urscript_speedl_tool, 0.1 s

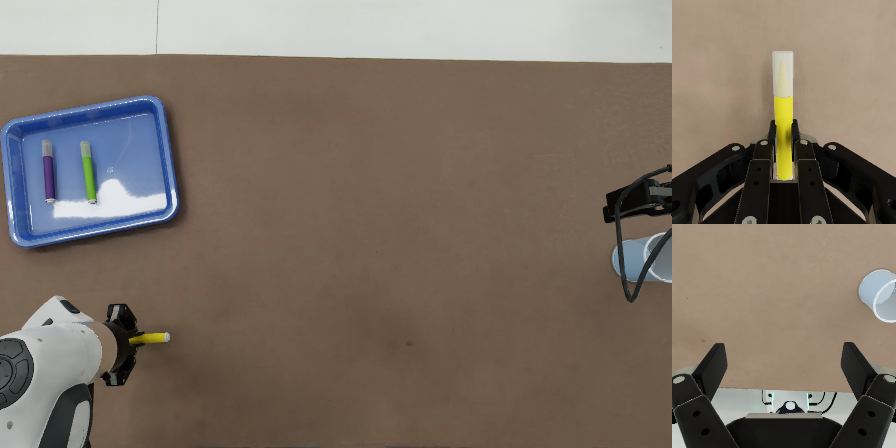R 400 544 94, -3 100 -8, 100 3 1, 88. L -346 818 -89, -2 100 0, -4 0 100, 16. Camera 865, 2 99 15, 100 -2 0

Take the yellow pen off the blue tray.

speedl(in_tool([0.000, 0.000, 0.000, 0.00, 0.00, 0.00]), a=5) # right
rq_move(0) # right
speedl(in_tool([0.000, 0.000, 0.000, 0.00, 0.00, 0.00]), a=5) # left
rq_move(255) # left
